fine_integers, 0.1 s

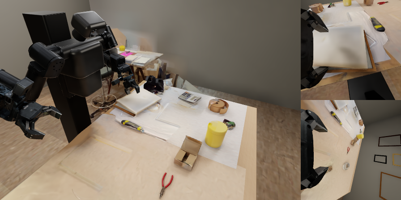R 258 -435 282, 76 31 -57, 39 -92 2, 107. L 191 219 41, 48 -14 -87, -84 23 -50, 107. Camera 780 -718 720, -37 75 -55, 90 44 0
25816,-43542,28188,-25935,-5416,-13593,10660,19067,21916,4148,-16802,22032,-5936,10660

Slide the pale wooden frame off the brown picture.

25816,-43542,28188,-25935,-5416,-13593,10660,21740,21931,4320,-16772,21951,-5999,10660
